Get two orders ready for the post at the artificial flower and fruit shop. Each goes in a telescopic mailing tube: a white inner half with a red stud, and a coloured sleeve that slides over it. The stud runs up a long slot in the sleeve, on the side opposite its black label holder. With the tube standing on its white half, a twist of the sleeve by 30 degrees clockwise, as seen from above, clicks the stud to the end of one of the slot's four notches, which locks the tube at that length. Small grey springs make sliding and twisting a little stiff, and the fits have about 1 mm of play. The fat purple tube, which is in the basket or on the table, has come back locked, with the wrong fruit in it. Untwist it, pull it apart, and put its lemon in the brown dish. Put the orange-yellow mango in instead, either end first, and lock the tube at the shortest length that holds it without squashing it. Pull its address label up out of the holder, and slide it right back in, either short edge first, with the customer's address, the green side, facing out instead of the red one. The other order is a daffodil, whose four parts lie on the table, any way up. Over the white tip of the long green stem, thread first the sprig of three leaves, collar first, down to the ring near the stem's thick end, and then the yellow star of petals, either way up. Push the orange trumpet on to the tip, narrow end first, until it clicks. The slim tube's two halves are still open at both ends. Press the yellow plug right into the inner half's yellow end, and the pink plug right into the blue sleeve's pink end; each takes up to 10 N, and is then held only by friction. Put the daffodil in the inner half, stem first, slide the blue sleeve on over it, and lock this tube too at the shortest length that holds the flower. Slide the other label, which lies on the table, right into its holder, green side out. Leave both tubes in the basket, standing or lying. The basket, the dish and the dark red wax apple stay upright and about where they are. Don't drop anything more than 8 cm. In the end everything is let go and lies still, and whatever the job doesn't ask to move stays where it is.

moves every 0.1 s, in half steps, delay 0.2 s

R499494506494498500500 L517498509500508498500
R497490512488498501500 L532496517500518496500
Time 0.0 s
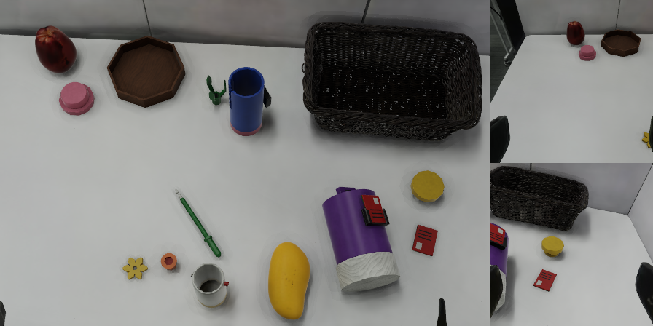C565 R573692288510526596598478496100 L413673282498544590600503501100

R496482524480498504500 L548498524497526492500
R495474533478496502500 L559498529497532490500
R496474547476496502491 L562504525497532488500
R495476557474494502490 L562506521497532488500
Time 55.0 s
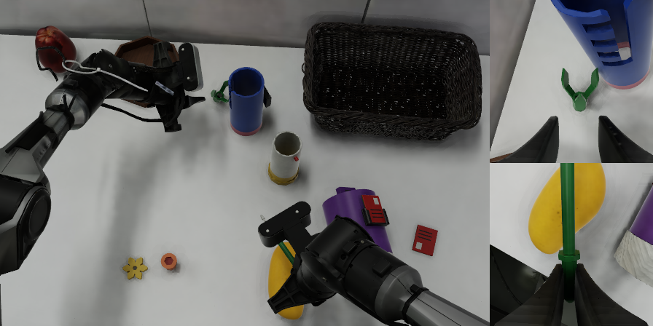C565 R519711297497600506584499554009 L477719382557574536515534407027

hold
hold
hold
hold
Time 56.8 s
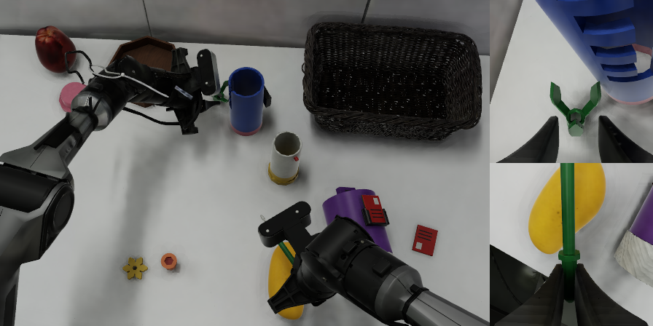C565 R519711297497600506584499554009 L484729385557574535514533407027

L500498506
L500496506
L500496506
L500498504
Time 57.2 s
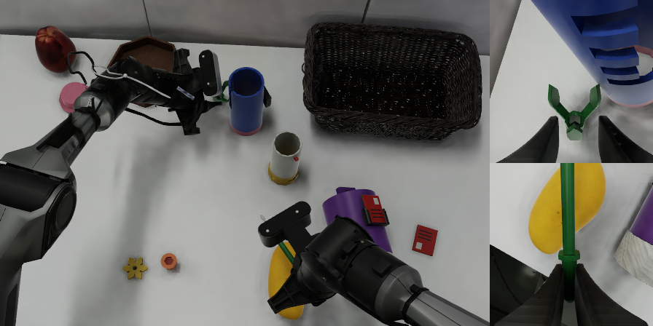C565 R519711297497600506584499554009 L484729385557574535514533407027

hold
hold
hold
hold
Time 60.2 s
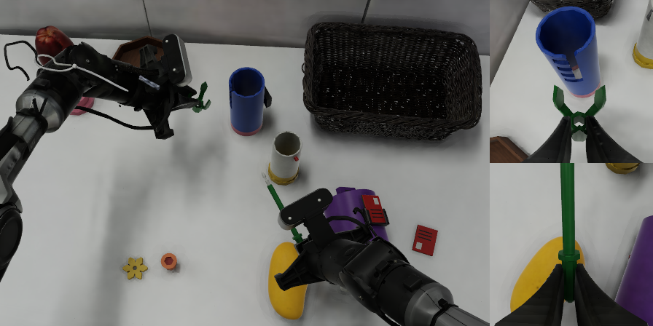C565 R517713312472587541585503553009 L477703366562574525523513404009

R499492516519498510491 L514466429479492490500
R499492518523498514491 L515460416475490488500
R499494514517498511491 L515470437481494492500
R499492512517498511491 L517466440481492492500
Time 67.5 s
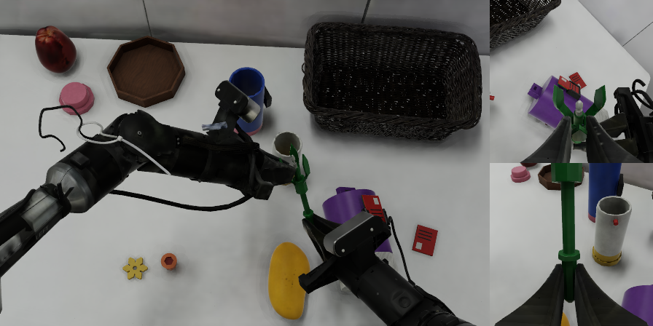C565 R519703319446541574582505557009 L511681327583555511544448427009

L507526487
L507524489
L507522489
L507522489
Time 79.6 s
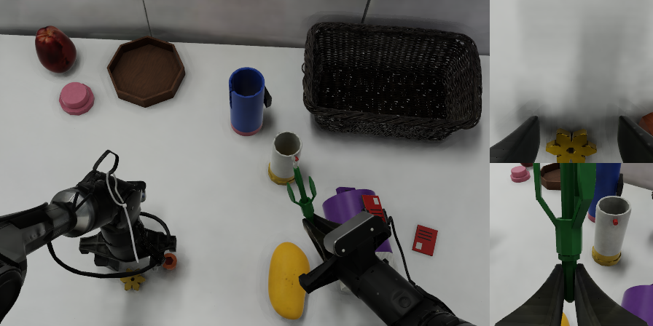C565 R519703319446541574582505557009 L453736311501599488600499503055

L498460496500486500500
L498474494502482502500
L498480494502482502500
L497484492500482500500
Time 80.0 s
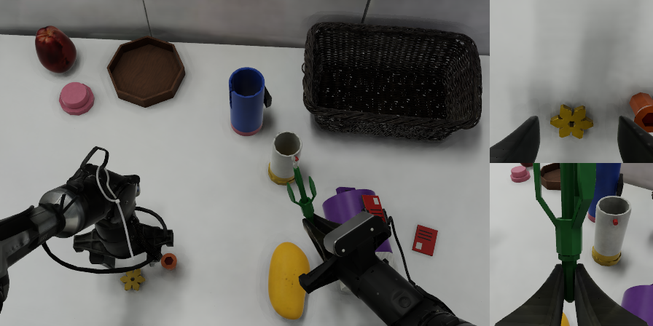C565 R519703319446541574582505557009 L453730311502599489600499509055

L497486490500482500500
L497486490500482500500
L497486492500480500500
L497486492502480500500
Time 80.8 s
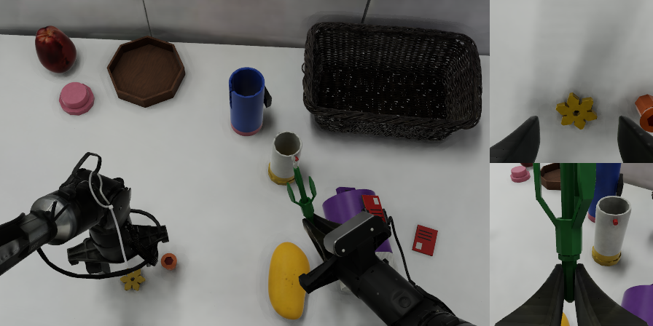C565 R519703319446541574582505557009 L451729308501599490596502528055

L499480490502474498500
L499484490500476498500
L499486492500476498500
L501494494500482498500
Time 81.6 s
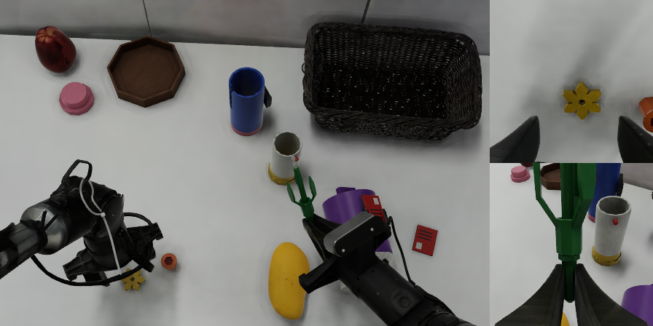C565 R519703319446541574582505557009 L450728306503600491588502547055

L504498498
L504496498
L504496498
L502496498
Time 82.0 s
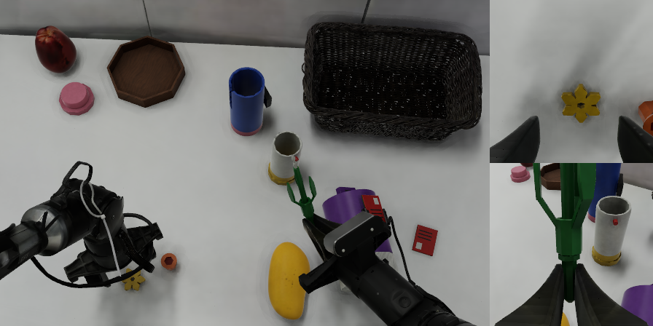C565 R519703319446541574582505557009 L450729306503600492588501548055

L502496498
L502496500
hold
hold
hold
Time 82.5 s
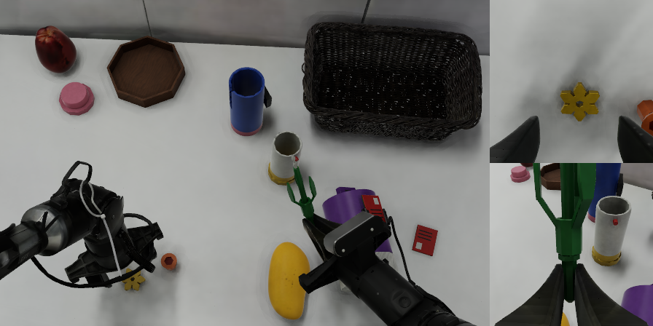C565 R519703319446541574582505557009 L451729306504600491587501549055

L502514500
L504530498
L504534496
L503536494
L503532494
L501528494
L501526494
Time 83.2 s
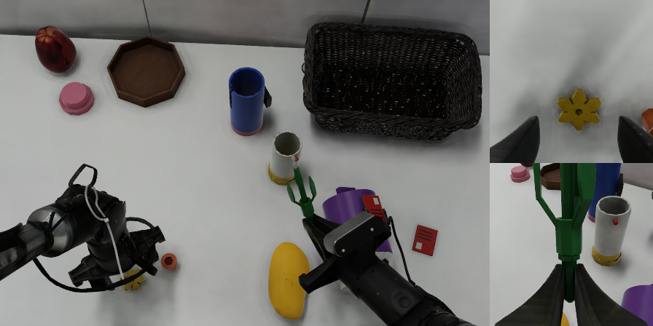C565 R519703319446541574582505557009 L451733306504600492587501550055

L501520494
L501520494
L501522494
L501524494
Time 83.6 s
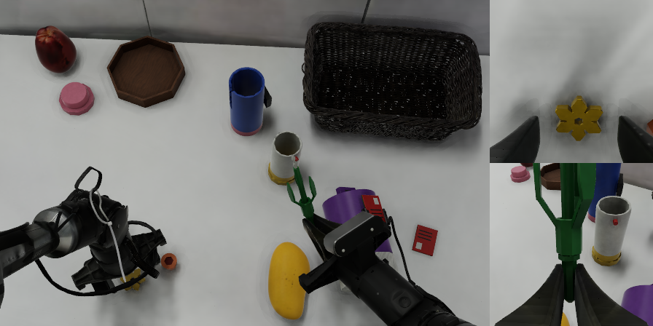C565 R519703319446541574582505557009 L451736305504600492586501550055

L501518492
L500512494
L500508494
L500506494
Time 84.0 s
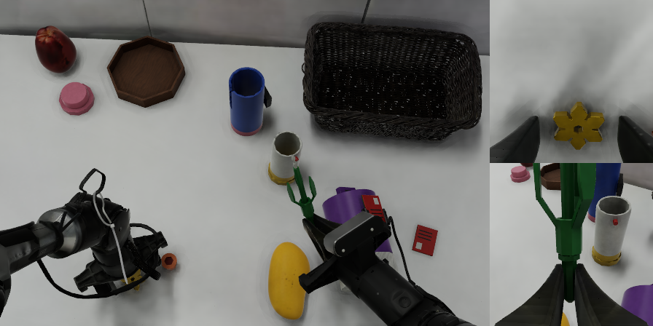C565 R519703319446541574582505557009 L451738305504600492586501551055

L500506494
L500506494
L500506496500504500473
L500504498500502500473
L500502498500502500486
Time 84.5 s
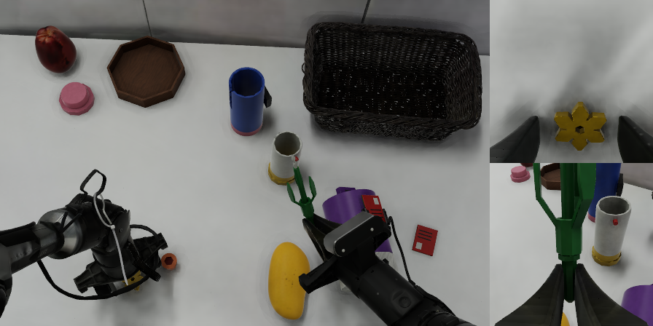C565 R519703319446541574582505557009 L451739305504600492587501550043

L500502498500500500494
L500502498500500500494
L500502498500500500494
L500502498500500500504
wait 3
R496504498504496496491 L500476498
R492508495507490489491 L500450498
R487512489515482483491 L510428499501498494500
R483516485520474478491 L518414501503496490500
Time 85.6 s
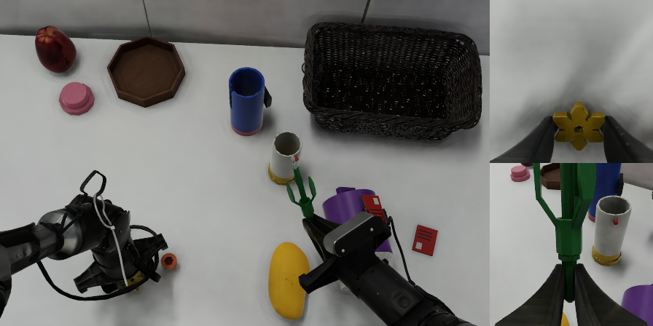C565 R519704319446541573581503558009 L451737305505600492587500549034

R482516481520472478491 L535412505507494483500
R482514481518474480491 L547412506506492477500
R487512483517478483491 L555414506506490473500
R491510489513486487491 L541436505504492482500
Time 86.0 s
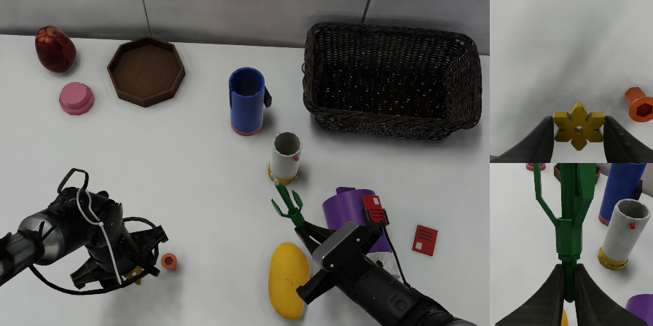C565 R516706316440540569571489569009 L456725305512599495586492551034

R491510489513486489491 L538434501504494480500
R489510487513482489491 L542426501506494477500
R487510483515480487491 L548414500506494471500
R491508487511484489491 L538430501504494478500
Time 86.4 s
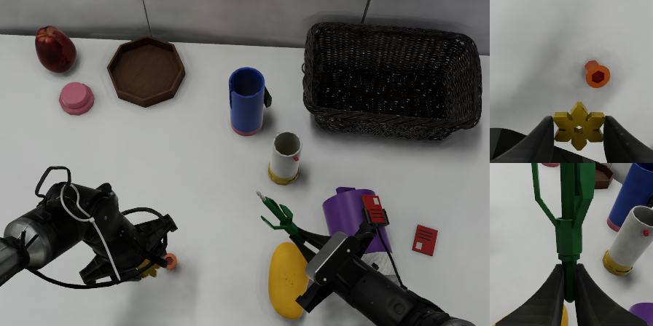C565 R514708314437540566564479574009 L463716305524597499582480554034

R491510485513484489491 L536428495504496478500
R491510483513482489491 L537422491506498475500
R488512481515480489491 L543410488506498471500
R491508485513484491491 L533428491504500478500
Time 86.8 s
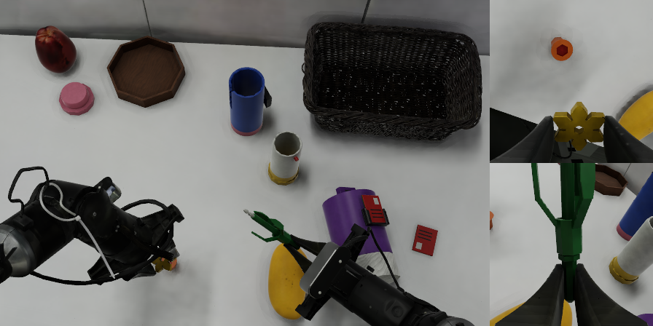C565 R512709312433540562555470578009 L469706305536593503577469556034

R491508483513484491491 L535426487504500476500
R490508481513482491491 L537422483504502474500
R490510481513482491491 L541418481506502471500
R492508481513484493491 L539424481506504471500
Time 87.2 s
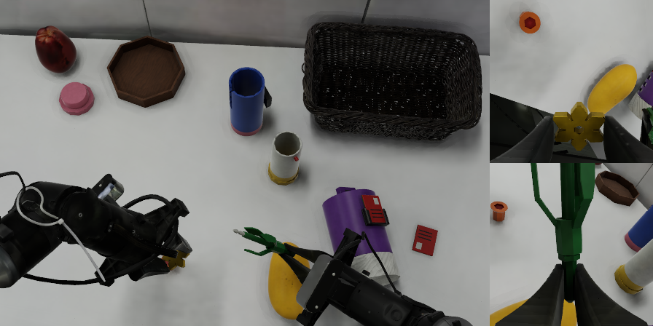C565 R510711309429539558545462581009 L475696303548588505571458556034

R495506484512486495491 L535436483504504476500
R497504488508490497491 L525450488504504482500
R498502494504494498491 L523458490503502484500
R500502496 L523462492503502484500
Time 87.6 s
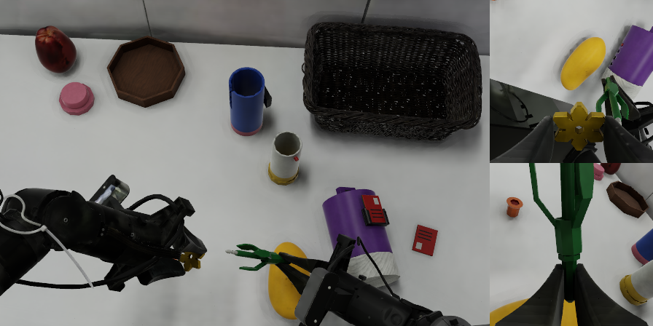C565 R509712307425538555537456582009 L480688300559581506566448555034

L524464494503502484500
L516470497505502488500
L514476501505500492500
L516484503505500492500
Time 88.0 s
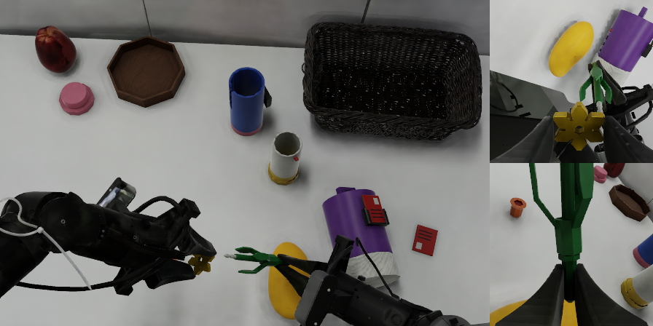C565 R509712306425538554536455582009 L483685299564577505563445555034

L518488503503500492500
L518490503503500492500
L514492503501500494500
L510494503
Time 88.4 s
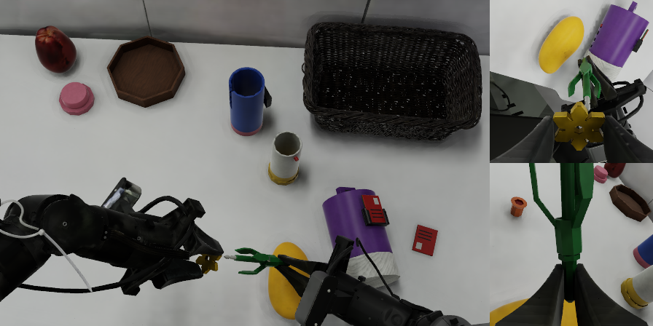C565 R509712306425538554536455582009 L486685299566575506561442554034

L506492501
L502492502
L502492502
L502492502
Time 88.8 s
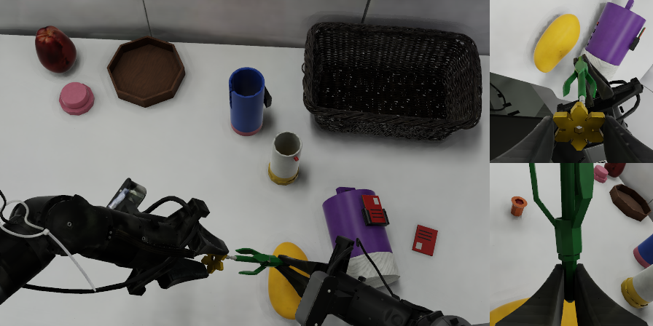C565 R509712306425538554536455582009 L487685299567574506560441554034

L502492502
L500492502
L500492502
L500494502
L500494500
L500494500
L500496500
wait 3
L502502502
L504506506
L508510505502500500500
L510514505
L508514505
L506512503
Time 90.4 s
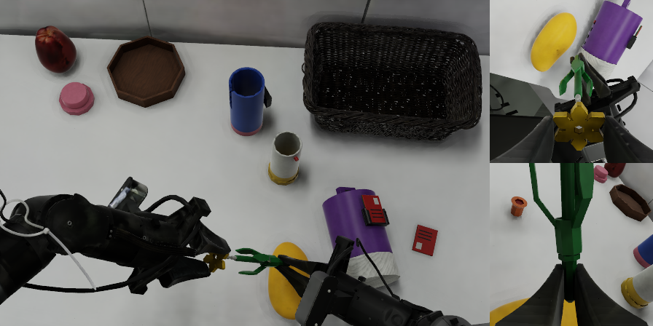C565 R509712306425538554536455582009 L488684300568573507559440553034

L504512502
L502512500
L502510500
L502510500
L502510500
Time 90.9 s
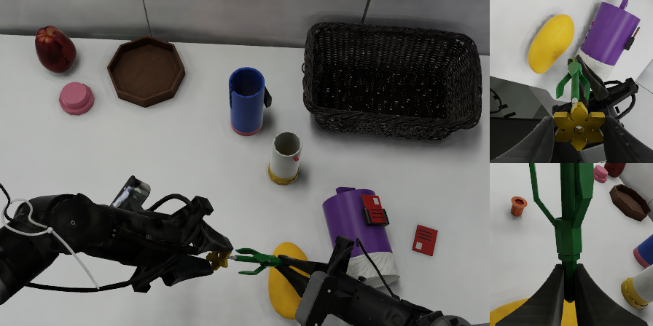C565 R509712306425538554536455582009 L488685300568573507559439553034

L500508500
L500506498
hold
hold
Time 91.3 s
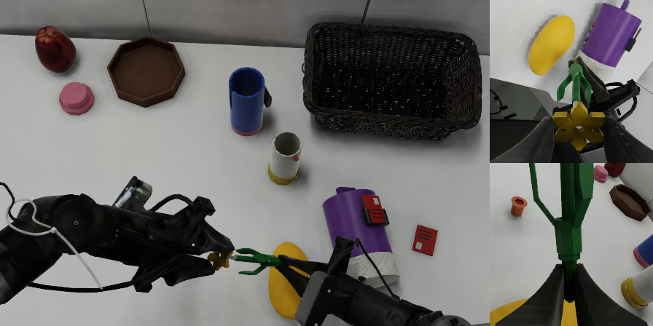C565 R509712306425538554536455582009 L489686300568573507560440553034

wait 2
L502502500
L506506500
L508508501
L508510503
L508510503
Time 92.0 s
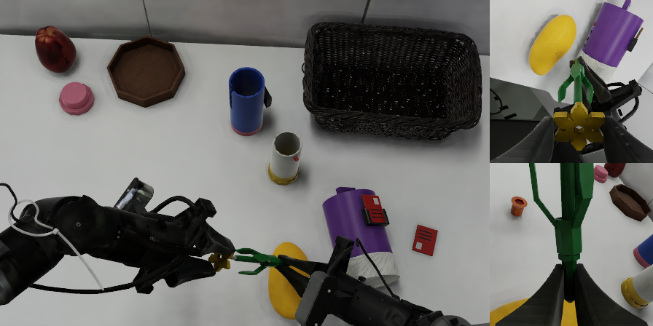C565 R509712306425538554536455582009 L489687300568573507560440553034

L508510501
L510512501
L510512503
L508508501
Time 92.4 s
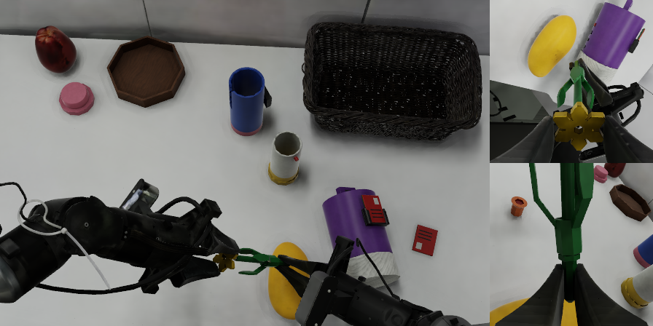C565 R509712306425538554536455582009 L491688301567573507560440554034

L508508501
L510510501
L508508501
L504506502
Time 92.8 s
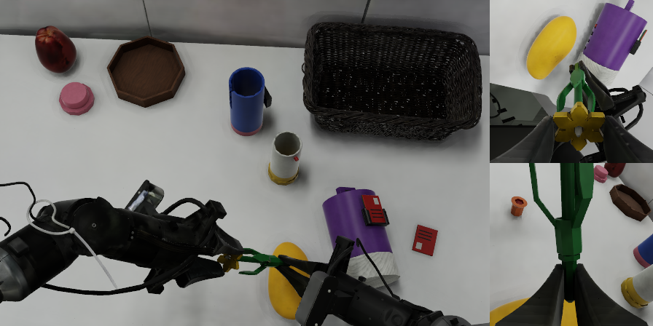C565 R509712306425538554536455582009 L492690301567573507560440554034

hold
hold
hold
hold
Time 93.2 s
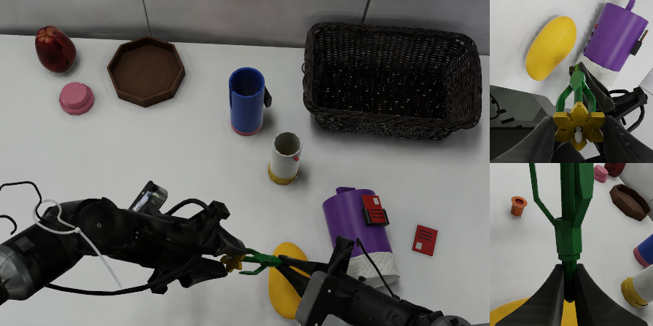C565 R509712306425538554536455582009 L493691301568573507560440553034

L500500500502498500518
L500500500502498500518
L500498500500498500510
hold
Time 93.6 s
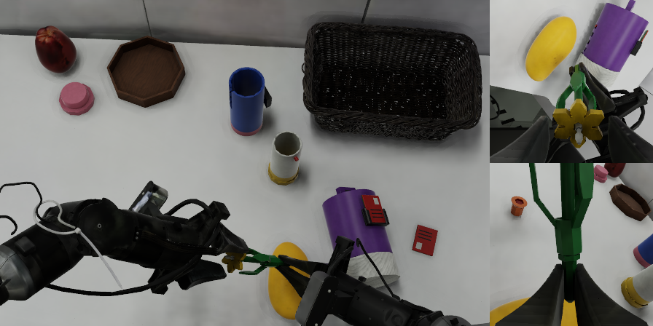C565 R509712306425538554536455582009 L493691301567573508560440553051

hold
hold
L486480497
L470462496
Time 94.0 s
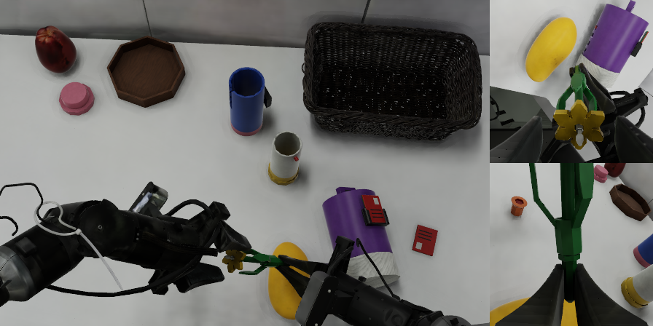C565 R509712306425538554536455582009 L493691301567573508559440554051

L453450496
L445446494
L450476504495502508500
L457506516489500513500
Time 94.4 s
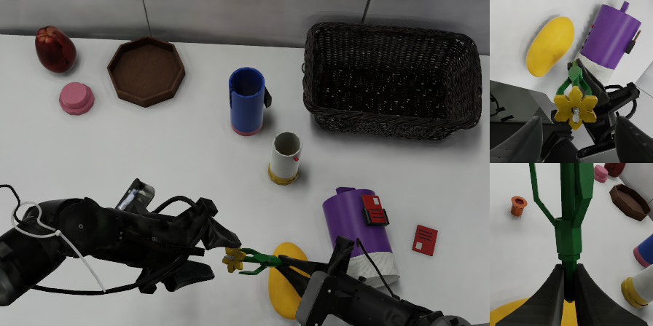C565 R509712306425538554536455582009 L487684301568573509558439554051

L464540529481498518496
L469564537477498518500
L473568538475498518500
L471570537477498516500
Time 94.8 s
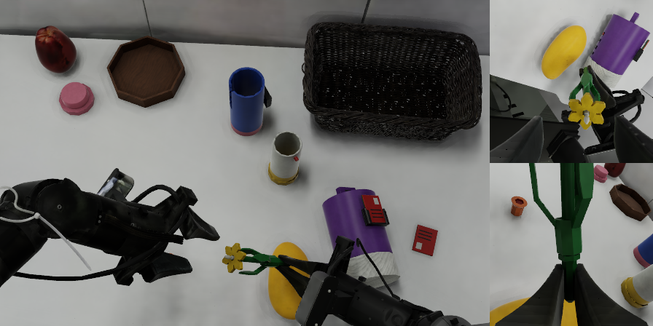C565 R509712306425538554536455582009 L482688304563578503561448560048

L469572535475500516500
L467572533475500516500
L462570529475500514494
L456570528475498512494
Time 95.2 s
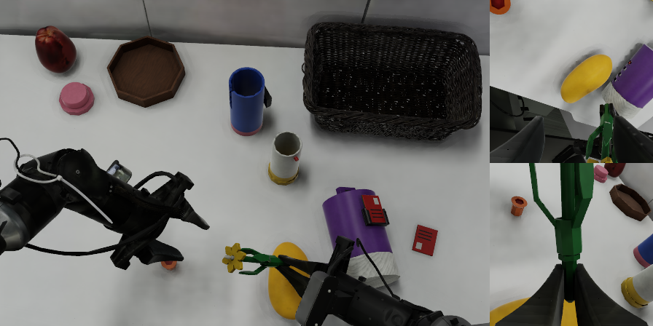C565 R509712306425538554536455582009 L477700310555583493563463568048

L456568526475498512500
L453568520473500510500
L453564516473500508500
L457556510474500506500
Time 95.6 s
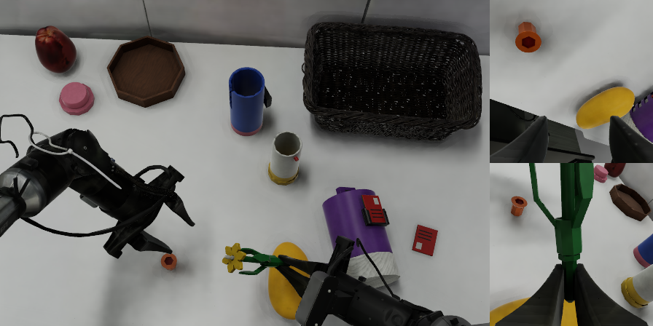C565 R509712306425538554536455582009 L471712315550585483563478575043

L466542507480500506500
L472534500484502503500
L478528496484504501500
L479526494486504501500
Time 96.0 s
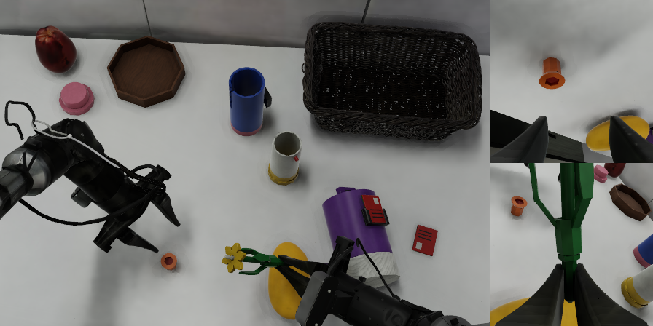C565 R509712306425538554536455582009 L465720317548584475561489578043

L481522494486502501500
L484516495490502501500
L489512491490504501500
L495512488490504499500
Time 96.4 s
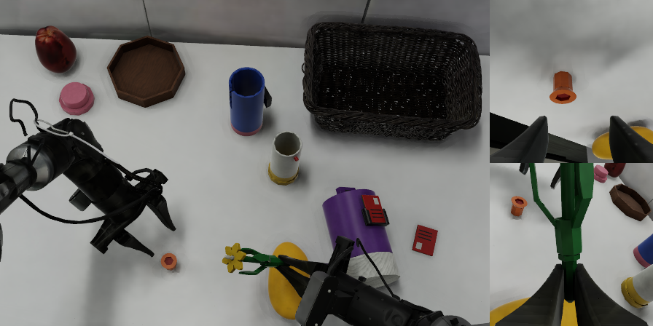C565 R509712306425538554536455582009 L463724317547583469561494579043

L497514486490506499500
L497512486490506499500
L497506488492504499500
L497502492494504499500
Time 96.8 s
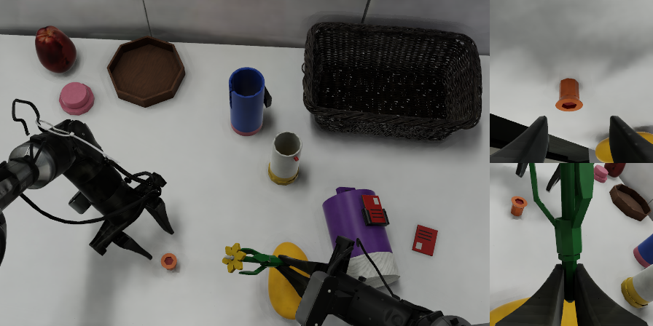C565 R509712306425538554536455582009 L463727316547582466562497578043

L498500494
L498500494
L498500494
L498498494
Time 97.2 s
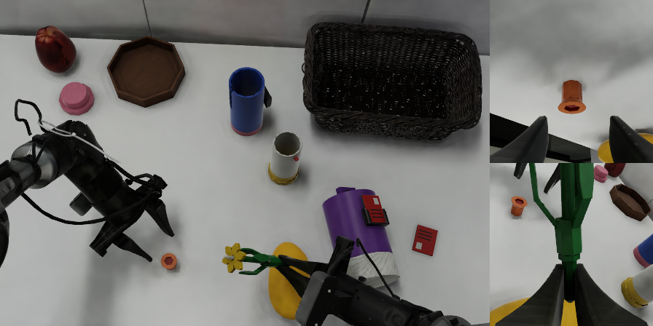C565 R509712306425538554536455582009 L463727315547581465562498578043

L498500496
L496500498
hold
hold
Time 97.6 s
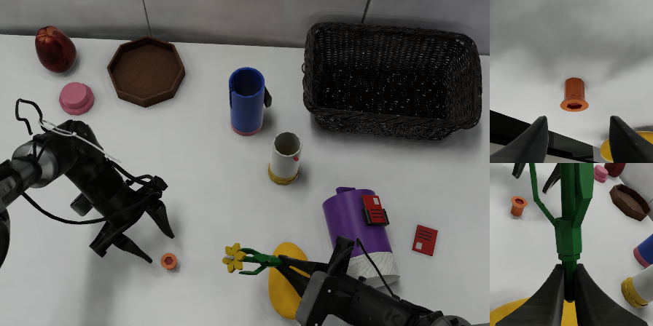C565 R509712306425538554536455582009 L463727315547580463563499577043

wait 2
L507514493
L515526487498500498500
L515530487
L519530486
L519526486
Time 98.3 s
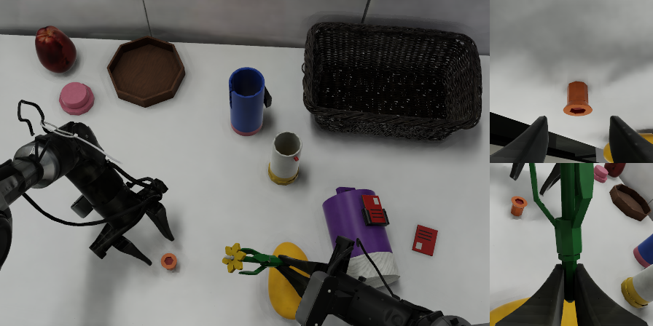C565 R509712306425538554536455582009 L463729313547580461564500577043

L517522489500500500500
L517520489
L513516491
L513516491
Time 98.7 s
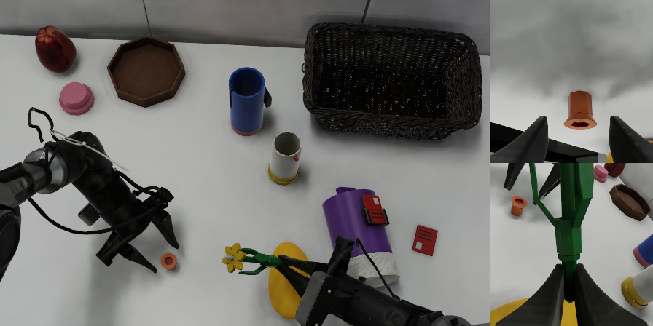C565 R509712306425538554536455582009 L465733312546579460565500576043

L513516491
L515518491498498500500
L513514493
L510510495
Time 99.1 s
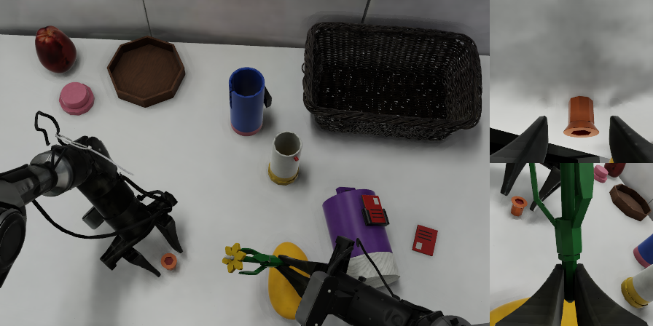C565 R509712306425538554536455582009 L466735311546579460565500576043

L508506497
L508504499
L508504499
L508504499
L506504498
